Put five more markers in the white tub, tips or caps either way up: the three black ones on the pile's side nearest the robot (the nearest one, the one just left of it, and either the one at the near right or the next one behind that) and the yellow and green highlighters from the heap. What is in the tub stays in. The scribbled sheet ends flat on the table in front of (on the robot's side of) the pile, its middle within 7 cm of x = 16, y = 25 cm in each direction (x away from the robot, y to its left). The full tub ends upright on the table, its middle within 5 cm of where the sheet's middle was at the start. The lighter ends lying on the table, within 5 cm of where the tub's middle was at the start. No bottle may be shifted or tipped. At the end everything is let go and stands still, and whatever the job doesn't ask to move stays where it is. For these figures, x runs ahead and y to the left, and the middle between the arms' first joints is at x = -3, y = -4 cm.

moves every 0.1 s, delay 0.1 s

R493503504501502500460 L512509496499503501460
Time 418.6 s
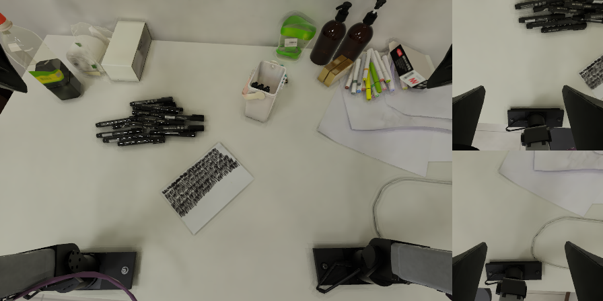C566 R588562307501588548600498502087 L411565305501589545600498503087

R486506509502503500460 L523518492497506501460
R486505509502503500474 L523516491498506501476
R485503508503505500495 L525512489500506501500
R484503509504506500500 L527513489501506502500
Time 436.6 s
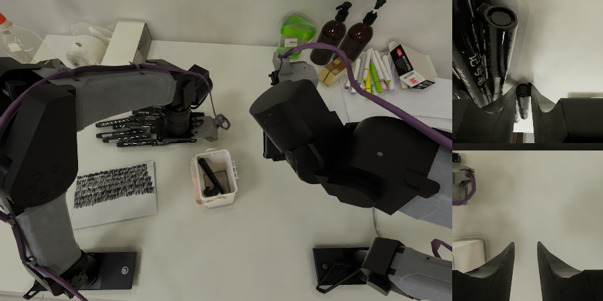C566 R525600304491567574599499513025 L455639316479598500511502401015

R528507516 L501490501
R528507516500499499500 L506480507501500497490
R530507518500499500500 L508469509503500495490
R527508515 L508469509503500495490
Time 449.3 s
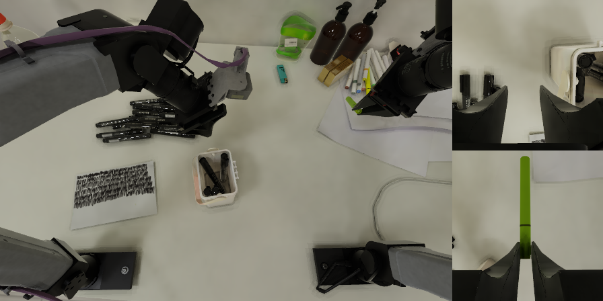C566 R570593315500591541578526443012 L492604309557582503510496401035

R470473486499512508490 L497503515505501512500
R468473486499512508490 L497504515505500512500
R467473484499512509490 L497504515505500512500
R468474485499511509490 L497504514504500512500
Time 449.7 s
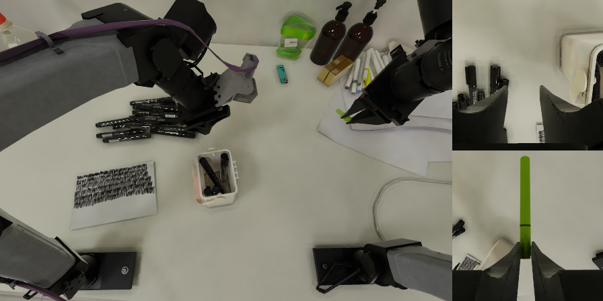C566 R560589307496595531570525433012 L490607312546589504510499400035

R467474484498511510490 L497504514504500513500
R464475483497511511490 L497504514504500513500
R464476483497511511490 L497503514505501512500
R462477484496510512490 L496504515505501513500
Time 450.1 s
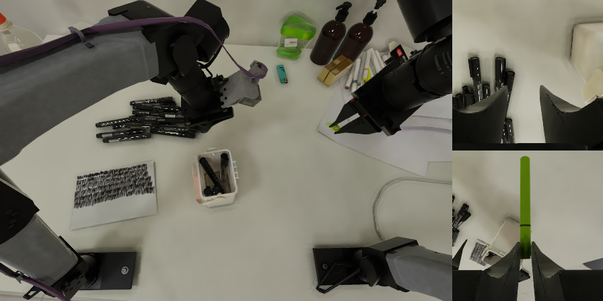C566 R551584299492597523562523425012 L489610315534594504509501400035

R461477483495510513490 L495504515504500513500
R461478484495509513490 L496504514504500513500
R459480484493508513490 L496505514504500513500
R457481484491507514490 L496504514505500513500
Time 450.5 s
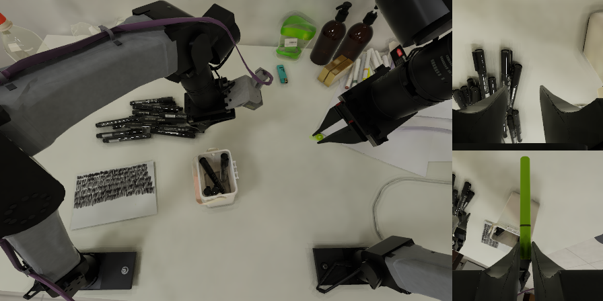C566 R540580291484597516553522418012 L487614318521598505508503400035

R457483485490506513490 L496504514505501513500
R456485484489505514490 L495505514504500513500
R454484484488504514490 L495507515504500514500
R457484485489503514490 L496507514504500513500
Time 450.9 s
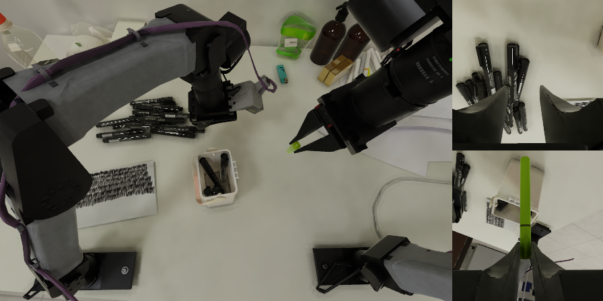C566 R528577286473596506546518413012 L486617321508600506507505400035

R456485486489502514490 L496511513504500512500
R458485487489501514490 L496511512505500511500
R459485489490500513490 L496510510504500510500
R467486492492500511490 L498507509504500508500
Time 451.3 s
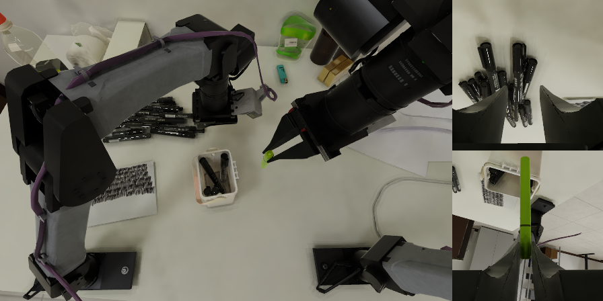C566 R517575281462592494542512410012 L484622323497600506506507400035

R472492494494500509490 L499507508504500506500
R477496495496500508490 L500507507503500505500
R480500495497499507490 L501508507503500504500
R484505494496499505490 L501509506503500504500
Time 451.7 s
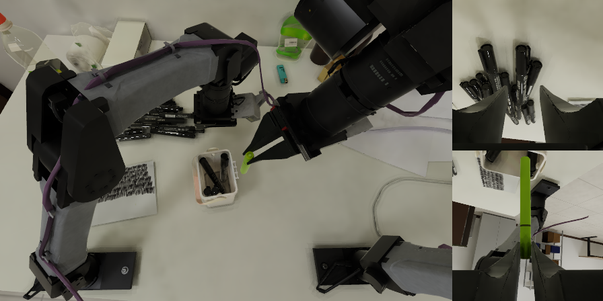C566 R509573279454588490540511409012 L483625325491599508505508400035

R486505493496498504490 L501508505503500504500
R487504493496498503490 L500507504502500504500
R487504493497498503490 L500509503501499504500
R487505494497498503490 L500510503501499504500
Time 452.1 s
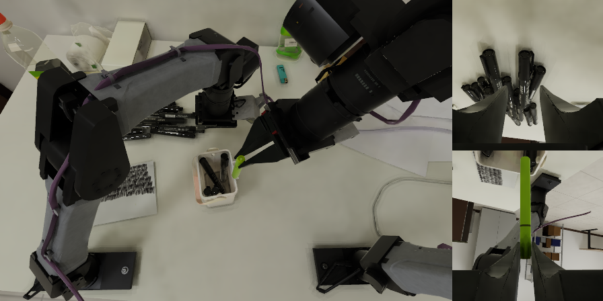C566 R507575278451586487540509409012 L483628326489599509504509401035

R489505494497499503490 L500507503502499503500
R492502495498499502490 L501503503503499502500
R494501496 L501501502
R494499496
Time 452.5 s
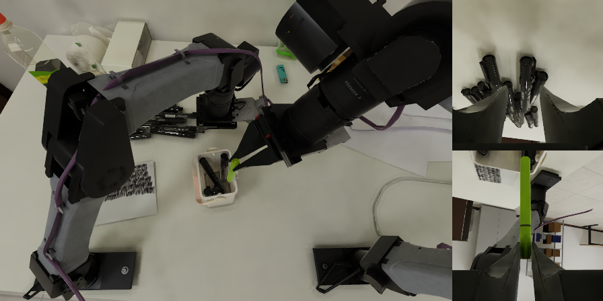C566 R505576278450585485540507408012 L483630326488599509504510401035

R495499496
R495499496
R496499498
R497500499
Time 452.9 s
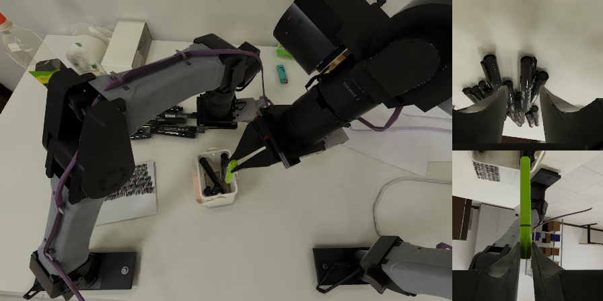C566 R504576277449585484540507409012 L483630326487599510504511401035

hold
hold
hold
hold
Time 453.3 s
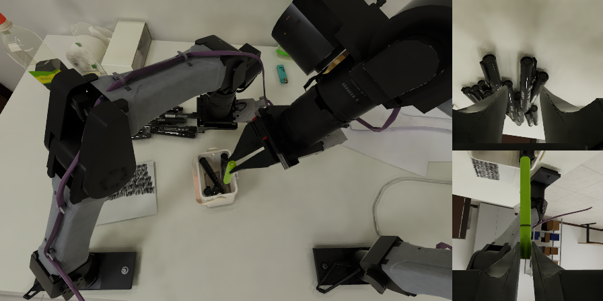C566 R504576277449584484541508409012 L483630326486598510505511401035

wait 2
R499510501499500498490 L499506500
R499519501499500497490 L499512500
R500533500499500497490 L498517499
R502541500499500497490 L496518497
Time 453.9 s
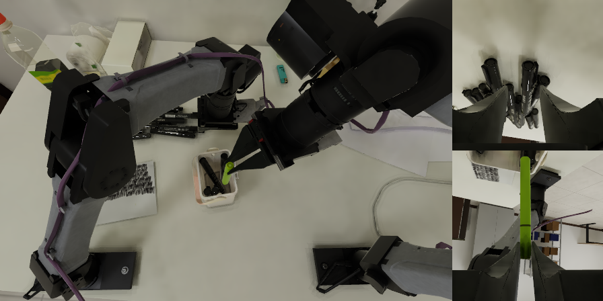C566 R503579277449585484541507409012 L484632327487598512505512401035

R504534499 L496515497
R505532498 L497515498
R503534499 L497515499
R505532498 L497514498
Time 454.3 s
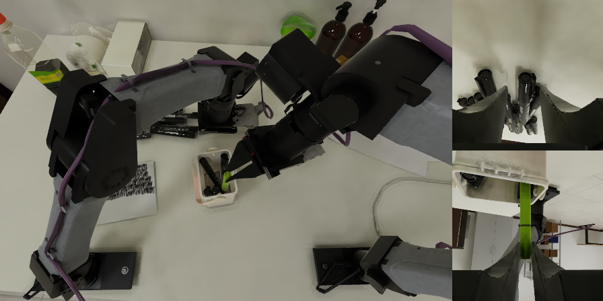C566 R502593277450585482541505409012 L483636327487598511505512401035

R505530498 L497512498
R504529499 L497509498
R504520499 L497507499499501500465
R504509499 L497505498499501501465
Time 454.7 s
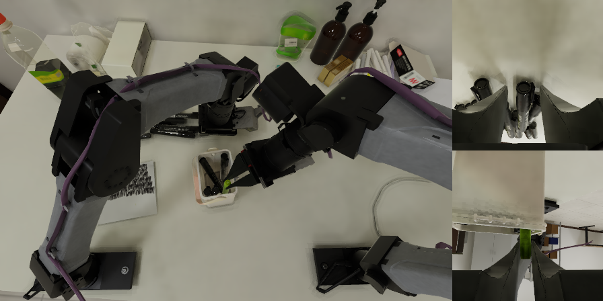C566 R503604277450585482541505409012 L483639327486598511505512401026

R502501501 L497505498498501500483
R502500501 L498505498498500500484
R502500501 L498505498498500500484
R502500501 L498505498498500500484
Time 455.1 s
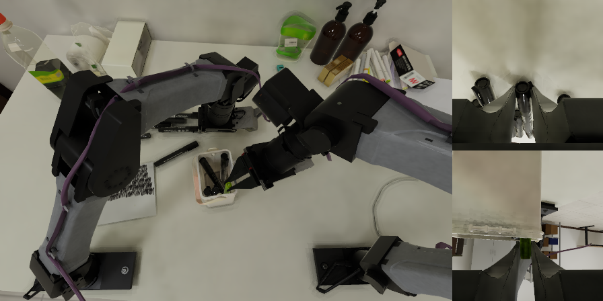C566 R503605276451585482541505409012 L483638327486598512504513401017

R502500501501500499516 L498505497
R502500501501500500516 L499505497
R502500501501500500513 L499505497
L499505497
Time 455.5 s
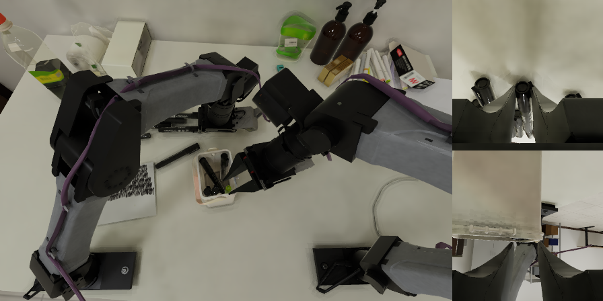C566 R503605276451585482541505409026 L483639327486598512504513401017

L499505497
R501498501 L499505497
R501498501 L500505496
L500505496
R497488502 L502496500
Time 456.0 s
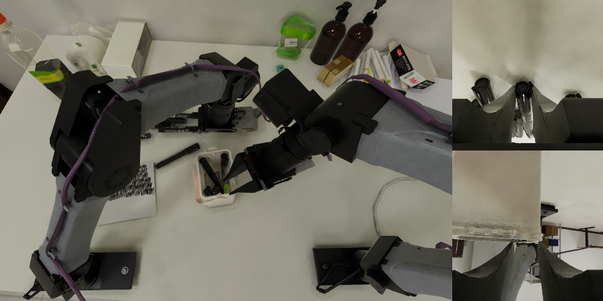C566 R503606276451586483541505409026 L483639327486598512504513401017

R494477503 L503488504
R502474511504498498500 L505476505499501498490
R510475520509496497500 L508464506501501495490
R523484525512494494500 L510455505503501489490
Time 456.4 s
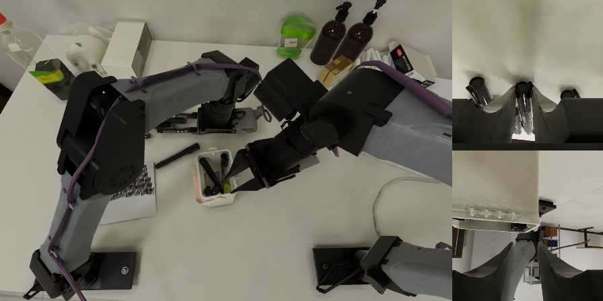C566 R504600276453587482542504410026 L482638325483598507504508400017

R531489530515493492500 L511450505505500483490
R531492529515492492500 L509446503505500481490
R532496528516490492500 L507441501506500479490
R535500528516489491500 L508443499505501478490
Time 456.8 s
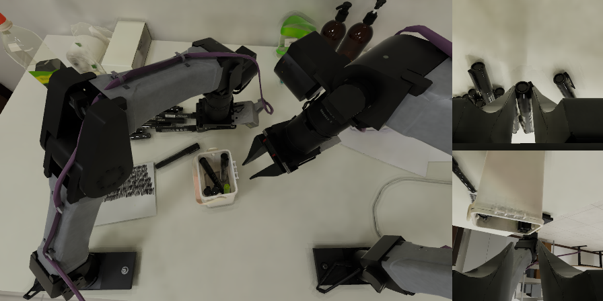C566 R514598283461592490547510412026 L483631324493600506505506400017

R535502526515489491500 L507450496504502479490
R536503526516489490500 L507453494503502479490
R537503526516489490500 L506453493503502478490
R538503524515490489500 L506453494503501479490
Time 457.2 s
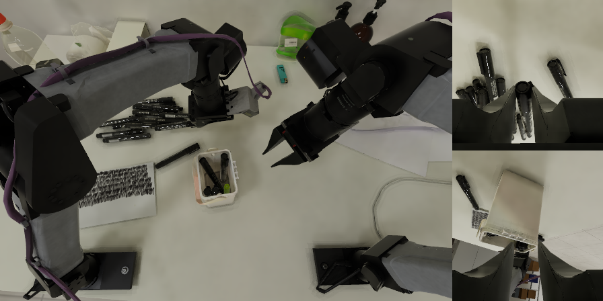C566 R525600290470595499556516419026 L484622323510599506507506400017

R540504524515490489500 L507451494504501478490
R540506524515489488500 L508451493504502477490
R540508522514490488500 L507452492504502478490
R541511520513490487500 L507451492504502478490
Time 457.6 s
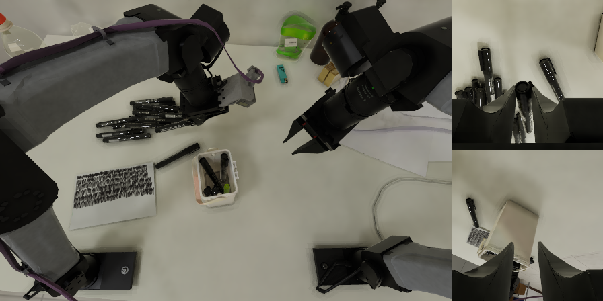C566 R537601298479597511564523426026 L485614320528596506509504400017

R543511521513490487500 L507451491504502478490
R541510520512490487500 L507452491503502478490
R542510519512489487500 L507451490503502478490
R542510519512489487500 L507451490504502477490
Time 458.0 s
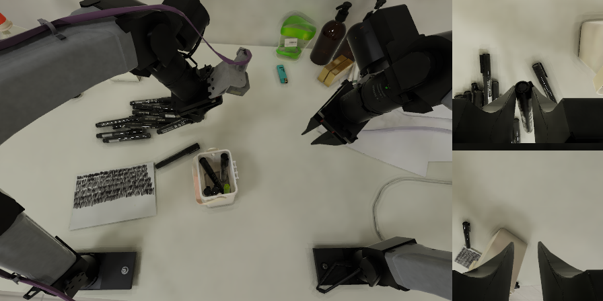C566 R548604305487596524572526435026 L486606318544590506510502400017

R541510517511490487500 L506452489504502478490
R541510517511490487500 L506450488504502478490
R542510517511490486500 L506450488503502477490
R541509516510490487500 L505451487503502478490
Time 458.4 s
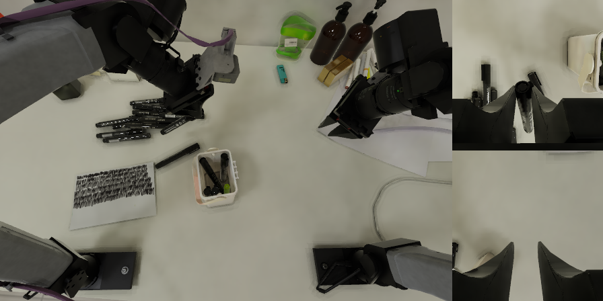C566 R561607312495593538579526445026 L487599316559580506509501400017

R541509516510490487500 L505451486502501478490
R541510517510490487500 L505451484502501477490
R539510515509490487500 L505452484502501478490
R539510515509490487500 L504452481502501478490
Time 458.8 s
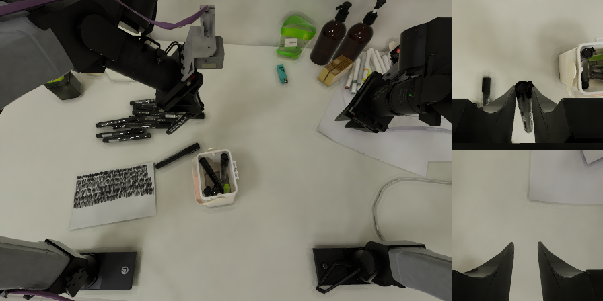C566 R573610319502586550586524455026 L488591314573568507509500400017

R539509516510490487500 L505452479502502478490
R537509514509490488500 L504454478501502479490
R535510514508489489500 L503455476500502479490
R534512515509489489500 L503457473500502478490
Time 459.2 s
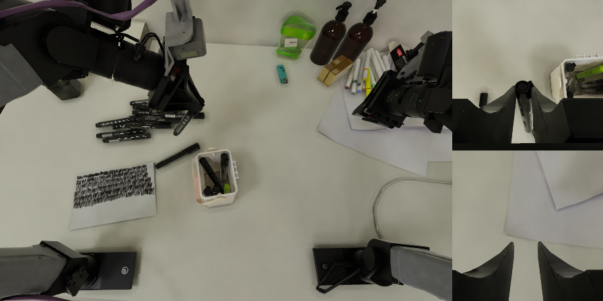C566 R587612326510578562592518464026 L489583311585553508509499400017

R532513515508489490500 L502459472500501479490
R531519514505488490500 L502460467498502480490
R532521515505488491500 L501462465497502480490
R530520515506488491500 L500465465497502481490
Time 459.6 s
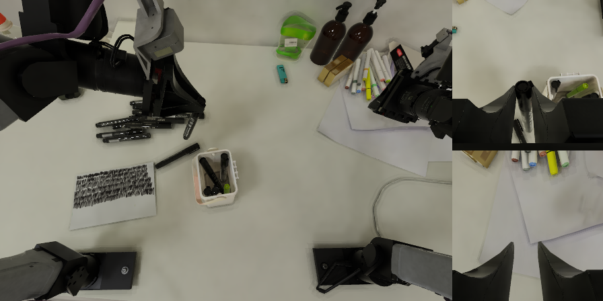C566 R599613333514566574596511473026 L491576305593535508509500400017

R527521516506488492500 L500469461496502482490
R524522519505488492500 L500472459495502482490
R522523519504489494500 L500476459494502484490
R513520512502492496500 L499480467493502489490
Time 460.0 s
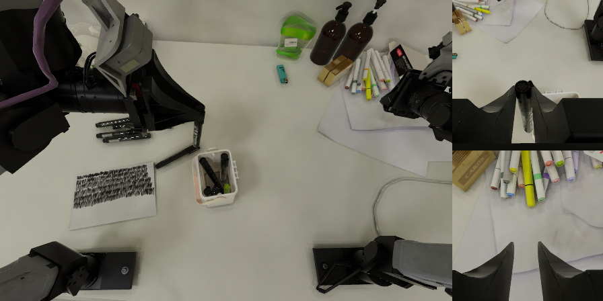C566 R610617340514555582598502481026 L491570297598516509509501400017

R504519513500494499500 L500487472494502492490
R499517515500495500500 L501491477497502493490
R498518517499496501500 L501493478498502493490
R499512518500497501500 L500492481499501494490
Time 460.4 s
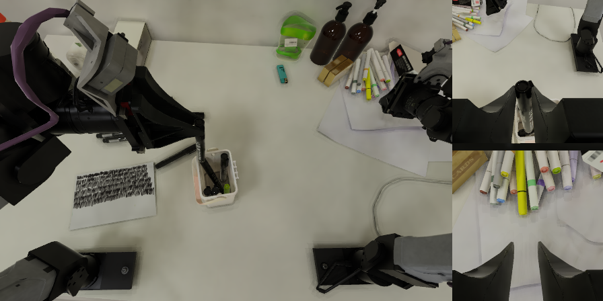C566 R613622343513554583599499485026 L492570291599508507508495400016

R500505519 L500490484499501495490
R500501520502498500500 L500489486500500495490
R499501520502498500500 L500488488501500495490
R498502519502498500500 L499488489502499495490
